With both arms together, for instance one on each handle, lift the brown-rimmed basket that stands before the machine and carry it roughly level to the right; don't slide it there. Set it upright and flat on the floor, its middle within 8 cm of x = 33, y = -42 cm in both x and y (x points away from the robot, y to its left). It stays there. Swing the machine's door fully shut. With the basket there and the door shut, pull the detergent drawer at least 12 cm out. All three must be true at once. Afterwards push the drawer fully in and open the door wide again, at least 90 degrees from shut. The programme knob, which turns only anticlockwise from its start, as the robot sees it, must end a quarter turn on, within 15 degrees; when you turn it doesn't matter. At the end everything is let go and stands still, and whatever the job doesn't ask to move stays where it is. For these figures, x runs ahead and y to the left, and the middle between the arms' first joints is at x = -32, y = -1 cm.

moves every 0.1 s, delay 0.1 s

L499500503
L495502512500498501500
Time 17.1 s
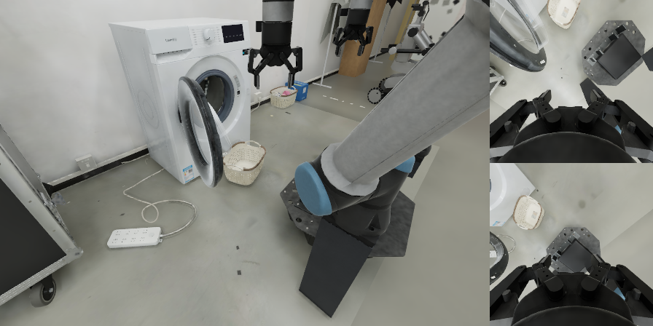C536 R605545500502600500600498508085 L518549410502600496600498506085

L490505526500495501500
L485509541500492502500
L481513554501489502500
L478519565501487503500
L475527575501485503500
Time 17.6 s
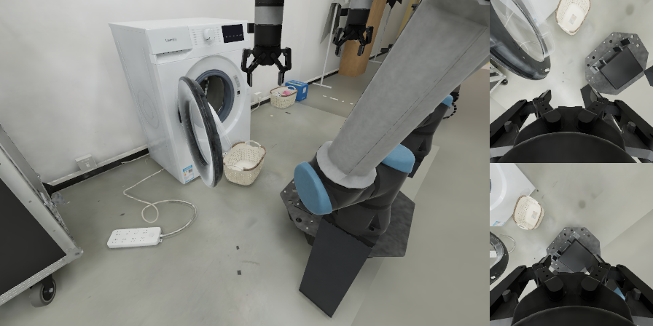C536 R605545500502600500600498508085 L511553429499600497598501519085

L474537583501484503500
L473548588502482503500
L474559591503481503500
L475570592503480503500
L478581590503480503500
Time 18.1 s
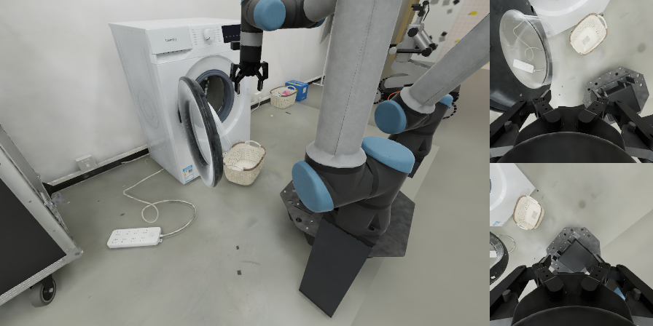C536 R605545500502600500600498508085 L499576470495600501588505546085

L482591585503480503500
L486599577503480503500
L489605569503480503500
L493609559503480502500
L496610549504481502500
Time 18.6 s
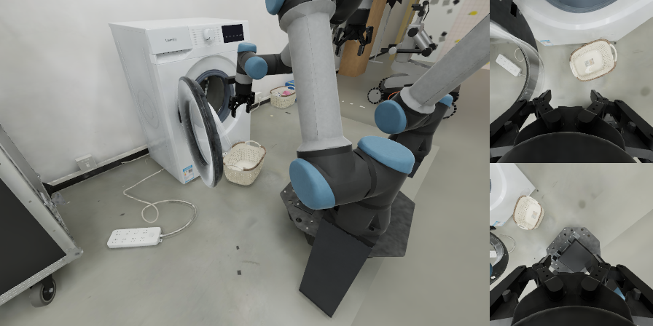C536 R605545500502600500600498508085 L492620505489599504569505572085

L499607538504482502500
L502601528503484502500
L504592520503486501500
L505581512502488501500
L504567506502490500500
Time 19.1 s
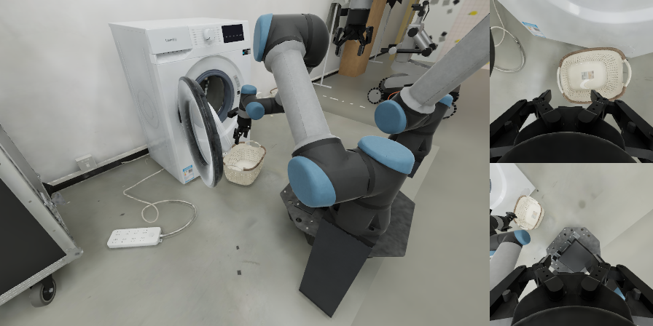C536 R605545500502600500600498508085 L492664519485599507549501587085

L504550502501492500500
L503531500501496500500
L502515499
L500506499
L500503498
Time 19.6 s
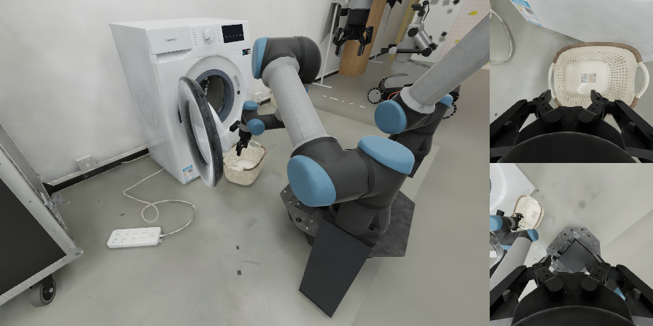C536 R605545500502600500600498508085 L493677520485599508543500590085

L501502498
L501503497
L500502498
L500502498
L500501498
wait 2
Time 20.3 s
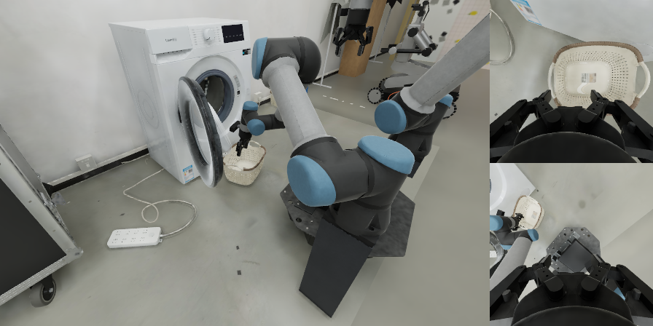C536 R605545500502600500600498508085 L493677519485599507543500590085

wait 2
R498500503
R494501510500498500500
R486502522500495501500
R478504534501492501500
R470507545501490502500
R462512554502488502500
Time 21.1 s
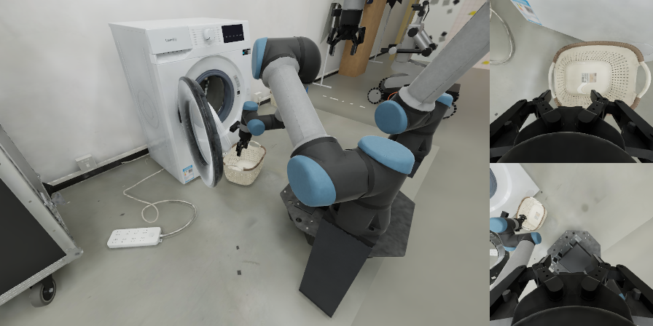C536 R598547511500600501599499516085 L493677519485599507543500590085

R455519562501486502500
R448527568502485502500
R442537572502484502500
R437549573502482502500
R433561571502481502500
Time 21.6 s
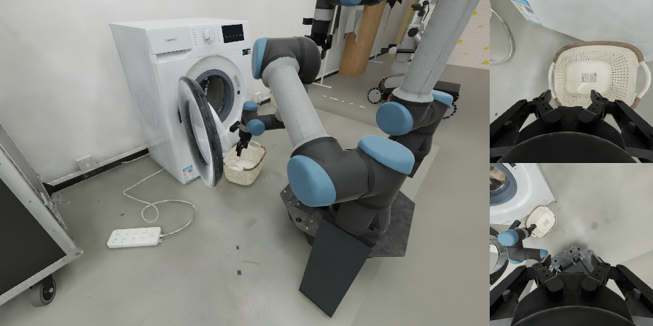C536 R574561542497600503592502539085 L493677519485599507543500590085

R431572568502481502500
R430583562503481502500
R431594555502480502500
R433602546502480502500
R437608537502481502500
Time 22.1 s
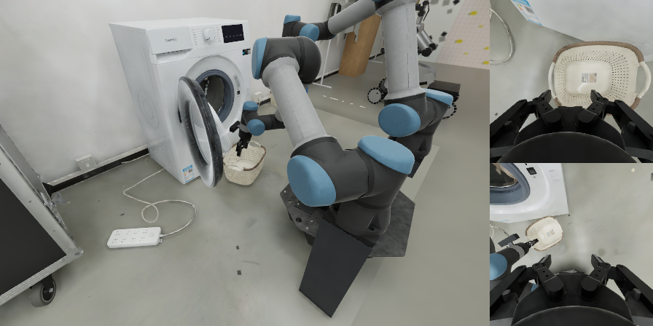C536 R543599570492600505575503566085 L493677519485599507543500590085

R442611526503481502500
R449611516503482502500
R456608508502483502500
R464602501502485502500
R471593496502487502500
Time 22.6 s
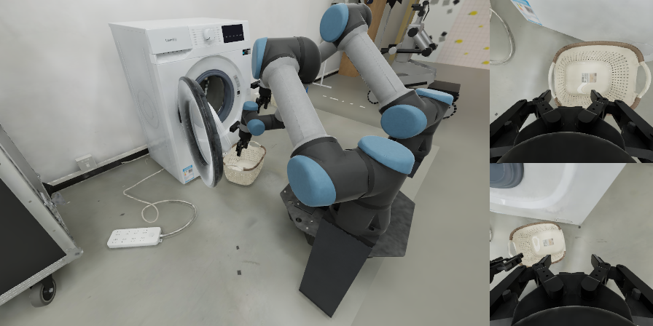C536 R520648578487599507554502584085 L493677519485599507543500590085

R477581492502489501500
R483567491501491501500
R489550491501493501500
R494531493501496501500
R497514496
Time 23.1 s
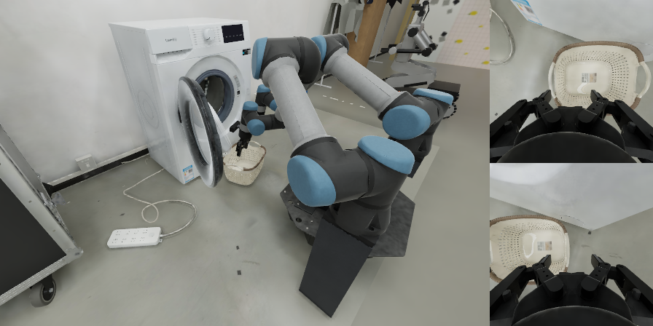C536 R513676575484598507543500590085 L493677519485599507543500590085

R498505498
R499502499
R499502499
hold
hold
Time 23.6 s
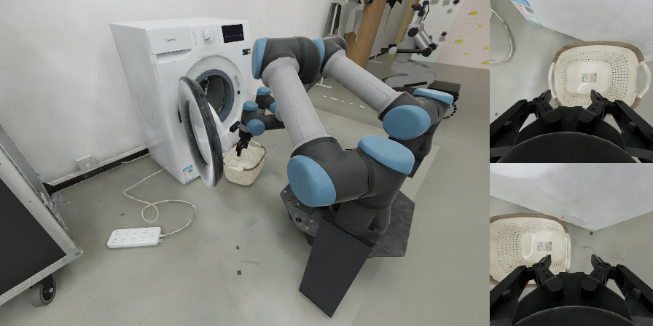C536 R513677574484598508543500590085 L493677519485599507543500590085

hold
R500505500500499499472 L497503497500499500483
R500509500500499499472 L493506493500499500483
R500508500500499500473 L494506493500500500483
R500507499499500500480 L494507492500500500482
R500508499499500500493 L493508491500500500484
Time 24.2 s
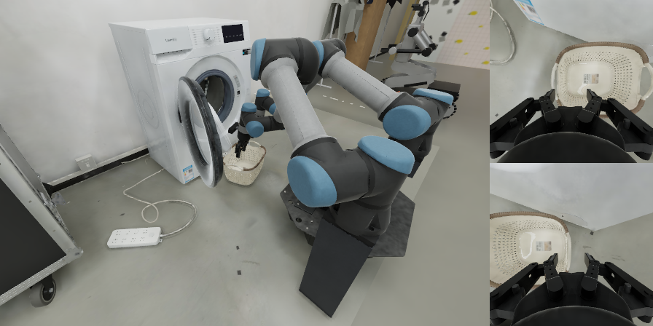C536 R512680574484598507542500591057 L491679517484599507542500591067

R500510499500500500493 L491510489500499500485
R500510500 L491510489
R500510500 L492510489
R501509500 L493508491
R500508500 L493509492
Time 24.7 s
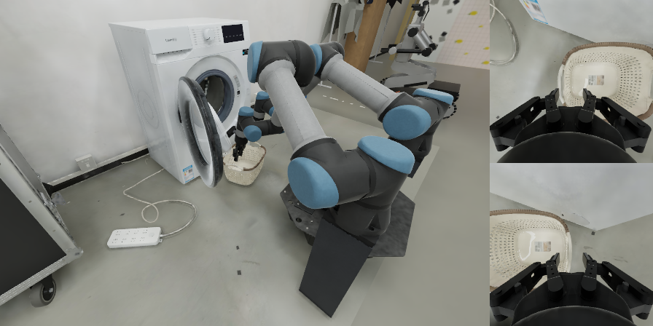C536 R512684574484598507542500591050 L487683512484598507542500591052

R500509500 L493510492
R499511500 L492512490
R499511500499499500500 L492511490
R499509500 L492511491
R499510501500500500493 L494513494500499500491
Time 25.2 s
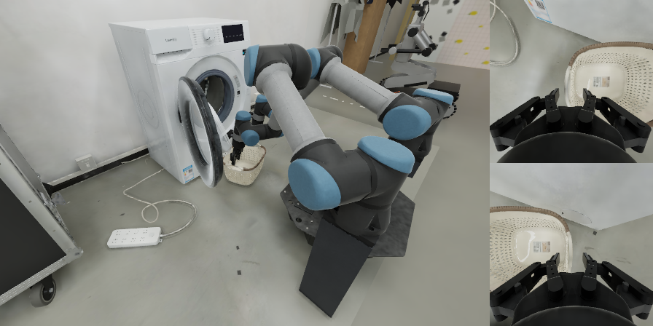C536 R512689574484599506541501591050 L483687508484598507541500591052

R499511501500500500493 L495515496500499500491
R499510501500500500493 L496512498500500500492
R499508501 L497511499
R499508501 L498511501
R499507501 L499511502
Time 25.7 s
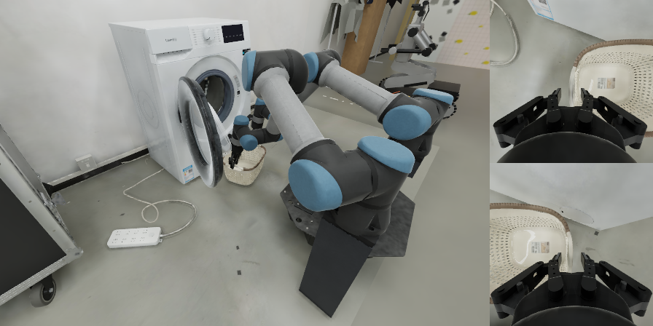C536 R511693574484599506541501591043 L482692507484599506541501591044

R500506500 L499508502
R500502500500500500476 L499504502501500500475
R500501500500500500476 L499501502501500500475
R500500501500500500477 L500500502500500500476
R500500501500500500491 L500500501500500500490
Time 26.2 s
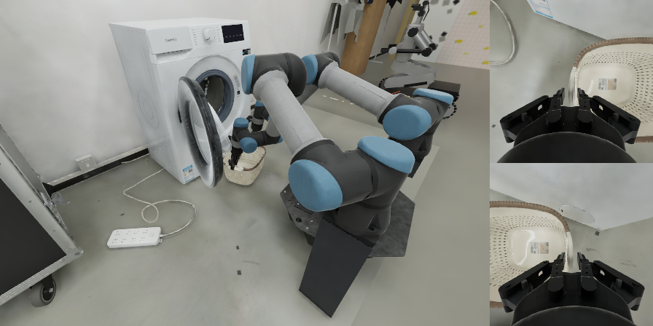C536 R511694574484599506541501591019 L481694507484598507541500591019

hold
hold
hold
hold
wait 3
R500500500500501500482 L501501500500500500481
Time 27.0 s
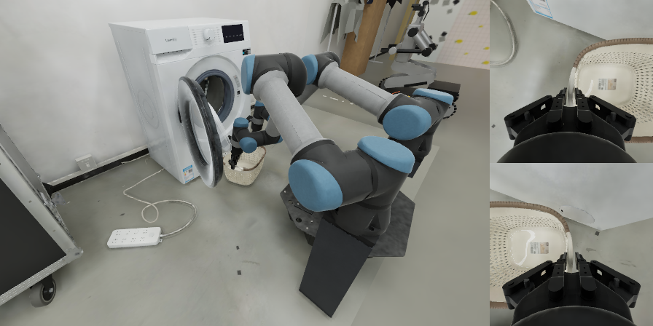C536 R511694574484599506541501591019 L481694507484598507541500591019

R500500500500501500482 L501500500500500500481
R500500500500500500482 L500500500500500500482
R501500500500500500490 L500500500500500500490
R501500500500500500490 L500500500500500500490
R501500500500500500490 L500500500500500500490
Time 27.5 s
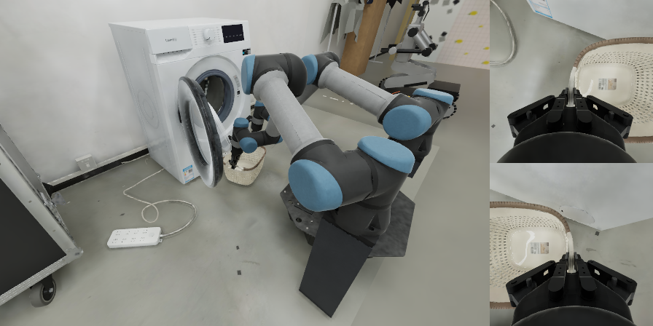C536 R511694574484599506541501591011 L482694507484598507541500591011

hold
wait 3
R500497500 L500497500
R500494500 L500494500
R500484500 L500485500
R500476501 L499477501
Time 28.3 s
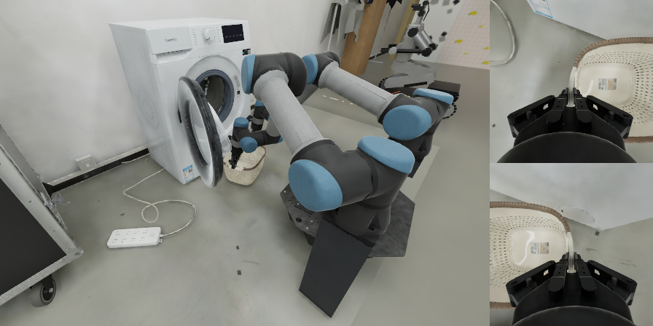C536 R511693574484599506541501591011 L482693507484599507541500591011

R500468501 L499468501
R499465501 L499464501
R499475501 L499474501
R499487502 L499487501
R499496501 L499497501
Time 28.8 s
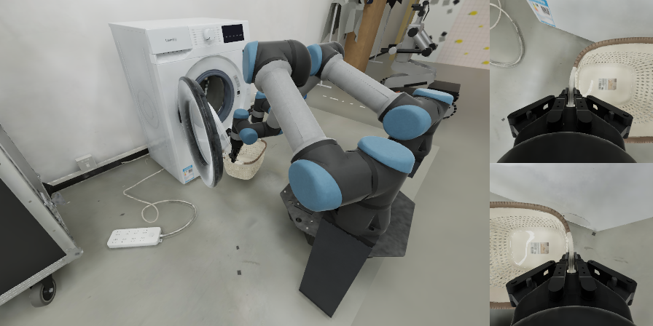C536 R511683574485599506541501591011 L482683507484599507541500591011

R500496501 L499497501
R500497501 L499497501
R500497501 L499497501
R499498501 L499497500
L499498500
hold
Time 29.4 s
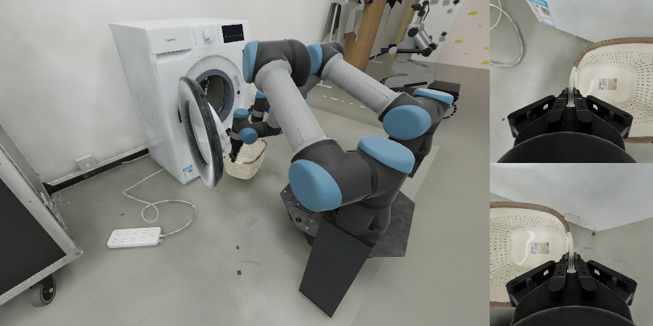C536 R511682574484599506541501591011 L482682507484599507541500591011

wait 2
R505496503 L504496503
R510492505500501500490 L508492506
R522483511500502500490 L517483512500502500490
R530477514500503500490 L523476517
R538471518500504500490 L530471521500503500490
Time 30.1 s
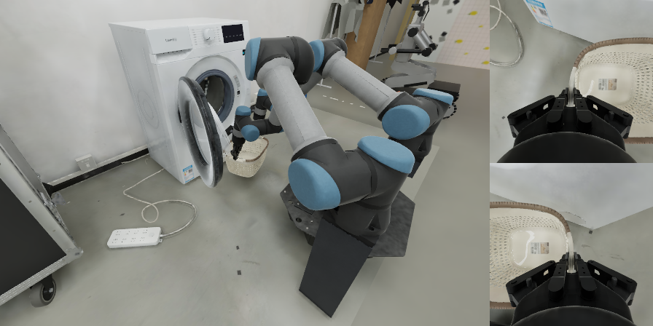C536 R518677577485599506542501591011 L487677511484599507543500590011

R540470519501504500490 L532470522500503500490
R541469519500504500490 L533469523500504500490
R541469519500503500490 L533469523500504500490
R541469519500503500490 L533469523500504500490
R541469519501503500490 L533469523500503500490
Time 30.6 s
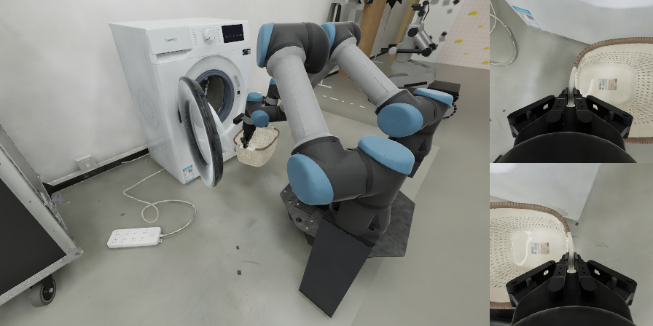C536 R536663586485599507548500588011 L502663521485599508548500588011

R531479515500503500490 L525478518
R521488511 L517487513500502500490
R515496507500502500490 L511494509
R515495507 L511494509
R515495507 L512494509501501500490
